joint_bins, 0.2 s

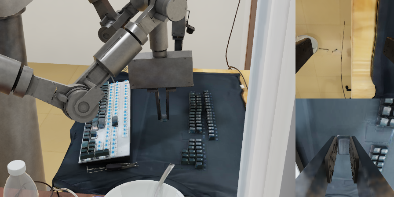R joints 152 -103 -118 -68 21 123 -56, 470 -66 70, 7 1 -100, 99 8 7, 15. L joints -118 -88 105 -108 -12 134 -21, 476 423 53, -1 0 -100, 2 -100 0, 94. Camera 573 -1208 713, -11 88 -46, 99 13 0

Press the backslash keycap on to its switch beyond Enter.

113 128 122 91 127 145 137 29 128 128 128 128 128 128 128 255
